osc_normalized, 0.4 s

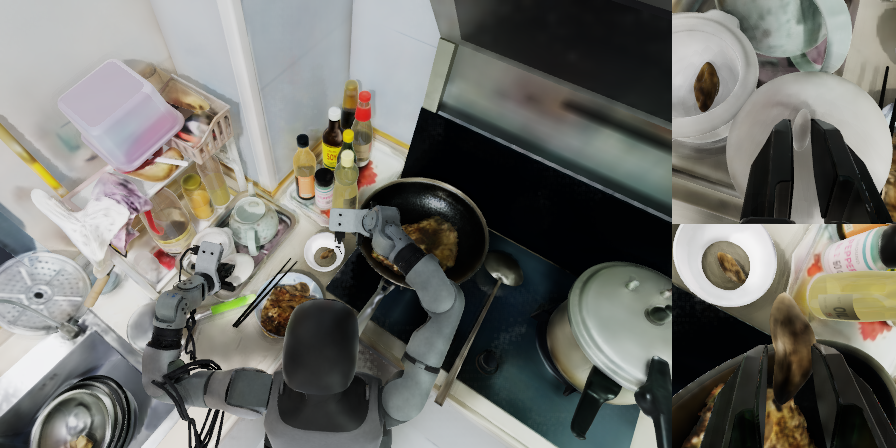R 393 -37 194, 42 32 -85, 90 -3 43, 22. L 303 268 108, 72 -23 -65, -22 -97 11, 11. Camera -115 -16 1017, 53 3 -85, 7 -100 1

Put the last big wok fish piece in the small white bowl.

[-0.007, 0.262, -0.380, -0.337, -0.163, 0.425, 0.60, 0.274, 0.299, 0.005, 0.236, -0.134, -0.007, 0.82]
